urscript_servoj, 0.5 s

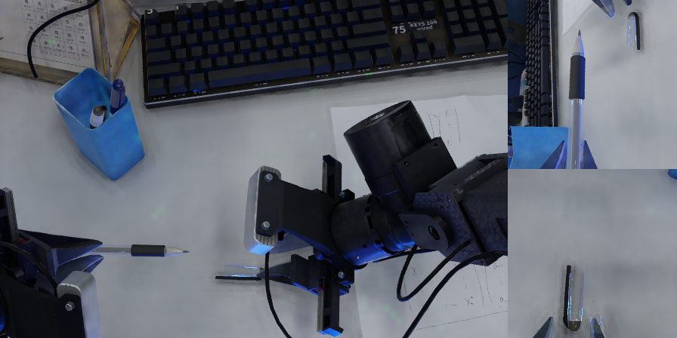R joints 32 112 59 0 -36 -41, 304 25 32, 4 76 -65, 100 -6 -1, 23. L joints -5 66 19 11 35 91, 284 187 98, 60 -64 -47, -60 2 -80, 10. Camera -5 0 715, 52 5 -85, 1 -100 -6
servoj([0.5640, 1.9514, 1.0299, 0.0038, -0.6327, -0.7164]) # right
rq_move(187) # right
servoj([-0.0878, 1.1524, 0.3243, 0.1920, 0.6135, 1.5805]) # left
rq_move(227) # left

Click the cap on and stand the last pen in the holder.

servoj([0.5783, 1.9759, 1.0363, 0.0295, -0.6224, -0.7036]) # right
rq_move(185) # right
rq_move(255) # left
